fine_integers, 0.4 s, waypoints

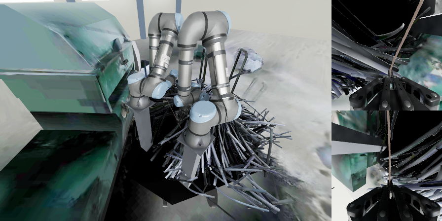R 139 -19 90, -47 8 -88, 74 -51 -44, 4. L 331 316 88, -1 42 -91, -97 21 11, 5. Camera -483 -446 846, 57 51 -65, 66 -75 0
13877,-1882,9007,-24292,-13482,5445,442,33138,31584,8831,-17540,22321,4988,465

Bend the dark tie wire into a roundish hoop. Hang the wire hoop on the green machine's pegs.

13646,-820,13331,-25526,-9546,4484,0,37721,27434,13626,-22388,18716,5780,0
